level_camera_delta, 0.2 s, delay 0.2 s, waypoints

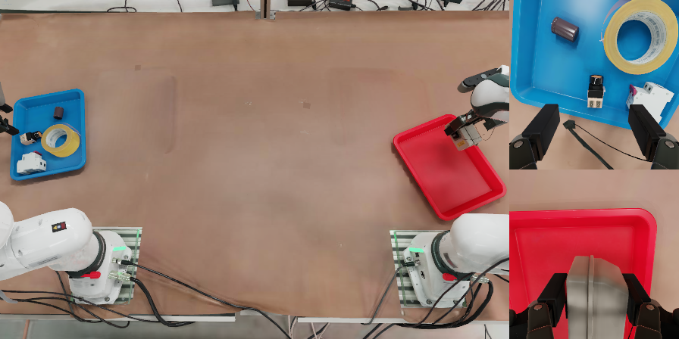R 651 915 442, -3 100 1, 93 2 36, 55. L -827 901 473, 1 100 3, 45 2 -89, 77. Camera 1033, -2 95 31, 100 2 0

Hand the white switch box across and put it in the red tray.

R509505500499498498460 L499512498496507502499
